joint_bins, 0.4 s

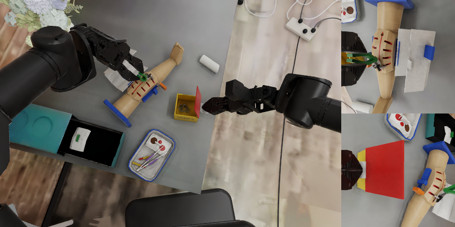R joints -103 -63 127 -110 -65 16 26, 453 -129 66, 16 62 -77, 97 -25 0, 0. L joints -128 24 -146 -78 -132 18 52, 559 106 187, 0 -34 -94, 74 -63 23, 19. Camera 190 35 901, 29 -3 -96, -11 -99 0

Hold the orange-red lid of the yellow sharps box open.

128 128 128 128 128 128 128 0 125 125 131 134 133 129 137 0
